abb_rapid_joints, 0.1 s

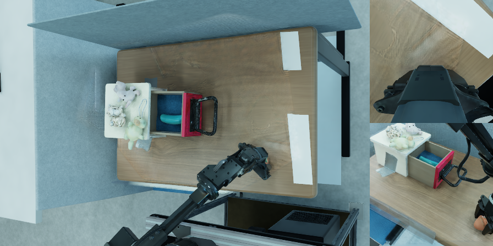R joints -33 24 19 1 46 14, 272 -178 21, -1 0 -100, -73 -68 0, 41. Camera 380 -479 913, -3 50 -87, 5 -86 -50
MoveAbsJ [-33.4,24.1,18.9,1.2,45.9,13.8], vmax, fine, tool0;
g_MoveTo 40.9;

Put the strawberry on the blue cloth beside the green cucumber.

MoveAbsJ [-33.3,19.7,16.7,1.4,52.5,13.7], vmax, fine, tool0;
g_MoveTo 27.6;
